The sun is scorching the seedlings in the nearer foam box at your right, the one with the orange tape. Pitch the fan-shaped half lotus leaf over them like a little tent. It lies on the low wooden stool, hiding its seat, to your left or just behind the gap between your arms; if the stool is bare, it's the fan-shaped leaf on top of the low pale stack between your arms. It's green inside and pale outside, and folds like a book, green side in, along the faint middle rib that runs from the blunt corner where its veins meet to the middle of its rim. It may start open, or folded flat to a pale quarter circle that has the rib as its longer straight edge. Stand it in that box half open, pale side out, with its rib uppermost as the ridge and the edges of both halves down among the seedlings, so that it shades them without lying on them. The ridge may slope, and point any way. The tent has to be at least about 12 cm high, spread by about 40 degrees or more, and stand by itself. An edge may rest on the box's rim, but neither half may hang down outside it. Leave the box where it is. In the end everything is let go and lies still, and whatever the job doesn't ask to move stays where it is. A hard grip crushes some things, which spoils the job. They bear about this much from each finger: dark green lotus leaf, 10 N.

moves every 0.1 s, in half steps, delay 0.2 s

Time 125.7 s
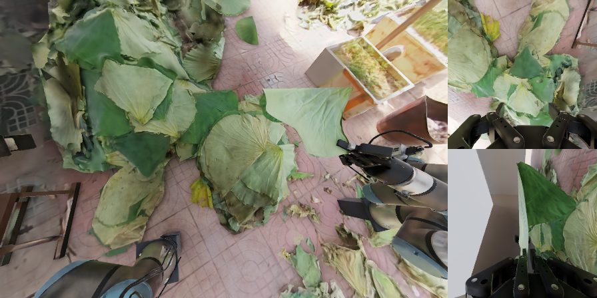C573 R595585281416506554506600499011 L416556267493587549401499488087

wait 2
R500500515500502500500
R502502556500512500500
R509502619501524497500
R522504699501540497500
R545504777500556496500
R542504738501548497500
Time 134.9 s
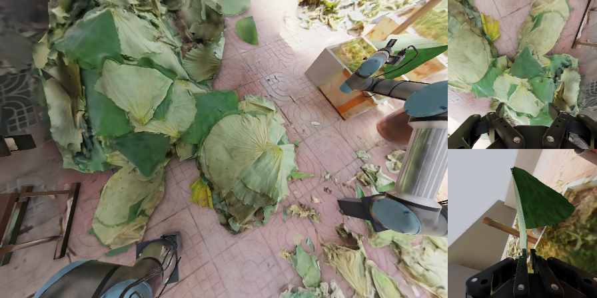C573 R755618443576514563514592464011 L416556267493587549401499488087

hold
R500496500
R500496500
R500496500
R501496502
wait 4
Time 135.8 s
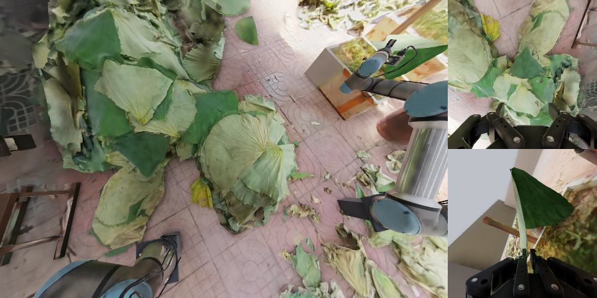C573 R754618443576514563514592463011 L416556267493587549401499488087

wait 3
R494506501490498492500
R488510503482496484500
R480520505477494478500
R474530505474492477500
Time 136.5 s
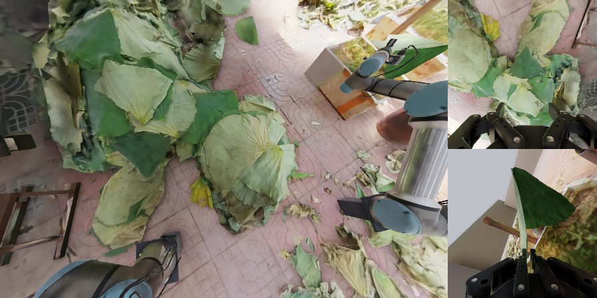C573 R754617443576514563515592463011 L416556267493587549401499488087

R474532505477492478500
R475538503478492477500
R477540502481490478500
R478542499481490478500
